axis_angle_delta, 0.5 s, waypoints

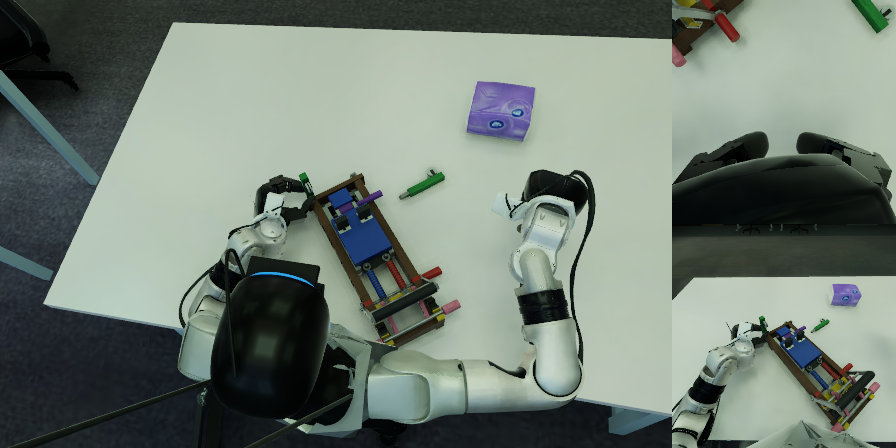R 314 -290 142, 0 29 -96, 100 -2 -1, 22, tips -28 71 128, -28 101 123, -56 44 53. L 359 109 58, 63 -73 -27, 75 66 -2, 21, tips 23 68 122, 27 100 123, 53 40 49. Camera -98 -164 902, 42 21 -88, 20 -97 -14

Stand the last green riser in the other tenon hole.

right rotation: 0.86 0.29 0.43 0.1; gripper: 2.9; thumb: 0.0 0.1 0.0; middle: 0.0 0.0 0.0
left position: 0.1 0.0 0.4; rotation: -0.31 -0.89 0.33 0.7; gripper: 2.9; thumb: 0.0 0.0 0.0
